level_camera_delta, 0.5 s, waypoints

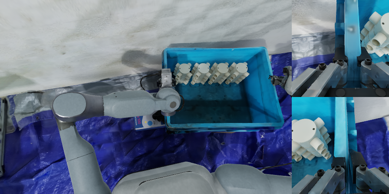R 654 904 383, -3 78 63, 100 4 0, 7. L 106 911 379, 7 76 64, 99 -11 3, 8. Camera 1364, 0 96 28, 100 0 0

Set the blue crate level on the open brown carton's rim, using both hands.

R546527509500501501493 L544524511500499499492
